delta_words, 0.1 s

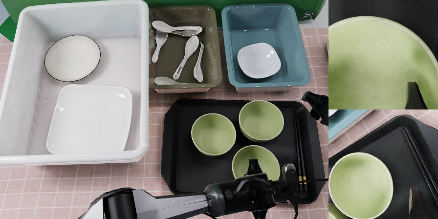R 332 700 308, -1 94 34, 83 20 -52, 27. L 194 823 159, 23 95 20, 3 20 -98, 28. Camera 882, -5 90 43, 100 5 0

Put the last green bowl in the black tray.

R right 0 tipaway 0 open 1 L left 2 up 3 near 1 tipleft 1 open 1
